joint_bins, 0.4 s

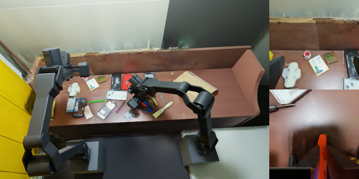R joints 46 116 76 -32 0 1, 303 5 18, 22 23 -95, 71 -70 0, 6. L joints 0 69 74 -43 -1 1, 352 314 295, 78 1 -62, 0 -100 -2, 86. Camera -138 41 854, 52 -2 -85, -7 -100 -2

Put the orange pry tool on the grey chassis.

117 121 158 90 135 147 0 128 128 128 128 128 128 255
